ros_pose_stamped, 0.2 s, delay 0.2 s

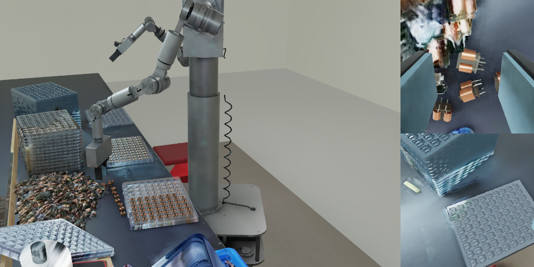R 528 -413 405, 72 -2 -69, -1 -100 3, 82. L 431 382 55, -1 1 -100, -19 -98 -1, 37. Base. Camera -62 2133 885, 4 -94 -34, -100 -4 0
right_pose: {position: {x: 0.5278, y: -0.4128, z: 0.4050}, orientation: {x: 0.919, y: 0.003, z: 0.393, w: 0.013}}
right_gripper: {position: 0.0820}
left_pose: {position: {x: 0.4310, y: 0.3821, z: 0.0548}, orientation: {x: -0.996, y: 0.094, z: 0.003, w: 0.004}}
left_gripper: {position: 0.0369}
base: {forward: 0.0000, left: 0.0000, turn_left: 0.000}

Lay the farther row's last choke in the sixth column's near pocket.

right_pose: {position: {x: 0.5278, y: -0.4129, z: 0.4052}, orientation: {x: 0.919, y: 0.002, z: 0.393, w: 0.013}}
left_pose: {position: {x: 0.4311, y: 0.3820, z: 0.0513}, orientation: {x: -0.996, y: 0.094, z: 0.003, w: 0.005}}
left_gripper: {position: 0.0375}
